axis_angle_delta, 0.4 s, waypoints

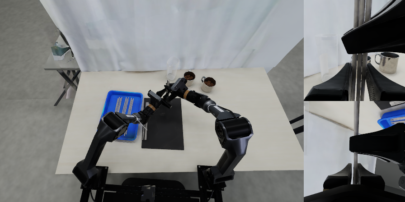R 459 -90 191, 64 68 -36, -75 66 -9, 9. L 453 -92 146, 75 -65 7, -65 -76 0, 20. Camera -39 -18 928, 48 2 -88, 0 -100 -2

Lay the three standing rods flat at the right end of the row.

right position: -0.2 0.2 1.1; rotation: -0.31 0.54 -0.78 0.2; gripper: 0.8
left position: -0.1 0.2 0.5; rotation: 0.02 -1.00 0.08 0.1; gripper: 1.1
